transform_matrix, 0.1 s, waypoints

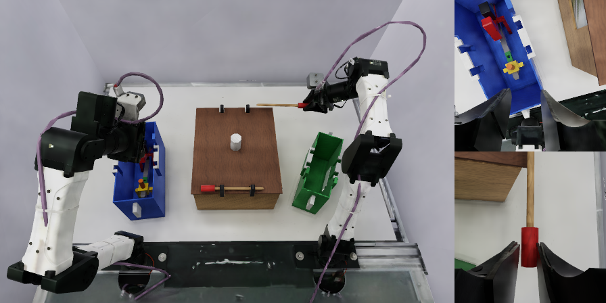R 448 -257 229, 21 81 -56, 95 -3 31, 18. L 211 249 330, 61 -17 -78, -26 -96 0, 35. Camera -162 15 944, 51 -1 -86, -1 -100 0
right matrix: -0.231 0.951 0.206 0.448 0.592 -0.031 0.805 -0.257 0.772 0.308 -0.556 0.229; gripper: 0.018
left matrix: 0.751 -0.263 0.606 0.211 -0.204 -0.965 -0.167 0.249 0.629 0.002 -0.778 0.330; gripper: 0.035

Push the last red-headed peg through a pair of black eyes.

right matrix: -0.251 0.949 0.191 0.452 0.585 -0.009 0.811 -0.251 0.771 0.315 -0.553 0.218; gripper: 0.000
left matrix: 0.749 -0.266 0.607 0.211 -0.207 -0.964 -0.166 0.249 0.630 -0.002 -0.777 0.329; gripper: 0.036
